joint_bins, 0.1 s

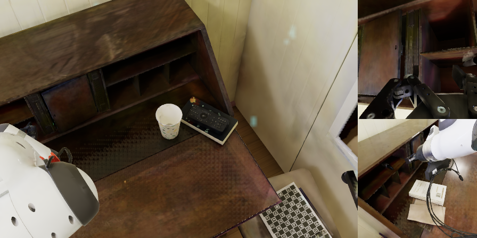R joints 24 15 -15 -123 -114 154 136, 676 71 172, 79 -30 -53, 34 94 -1, 54. Camera -135 -68 1198, 50 -25 -83, -44 -90 0

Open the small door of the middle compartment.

124 130 127 130 119 133 134 254
